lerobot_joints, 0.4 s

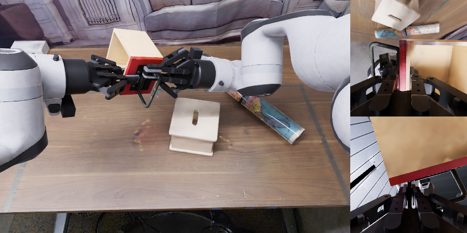R joints -11 29 16 -114 89 72 -75, 508 47 364, -25 90 36, -39 24 -89, 8. L joints 1 -12 1 -142 -83 123 -102, 521 103 341, 39 -82 -42, 90 43 1, 15. Camera 88 8 792, 57 -2 -82, -3 -100 0
{"right_j1.pos": -11.5, "right_j2.pos": 28.9, "right_j3.pos": 16.2, "right_j4.pos": -113.6, "right_j5.pos": 88.9, "right_j6.pos": 71.9, "right_j7.pos": -75.4, "right_grip.pos": 9, "left_j1.pos": 1.1, "left_j2.pos": -12.1, "left_j3.pos": 0.7, "left_j4.pos": -141.6, "left_j5.pos": -83.4, "left_j6.pos": 123.2, "left_j7.pos": -102.4, "left_grip.pos": 18}

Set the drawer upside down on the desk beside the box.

{"right_j1.pos": -9.5, "right_j2.pos": 20.4, "right_j3.pos": 15.1, "right_j4.pos": -114.7, "right_j5.pos": 82.5, "right_j6.pos": 81.4, "right_j7.pos": -73.2, "right_grip.pos": 0, "left_j1.pos": 1.6, "left_j2.pos": -6.1, "left_j3.pos": 5.6, "left_j4.pos": -144.0, "left_j5.pos": -96.3, "left_j6.pos": 109.2, "left_j7.pos": -87.1, "left_grip.pos": 0}
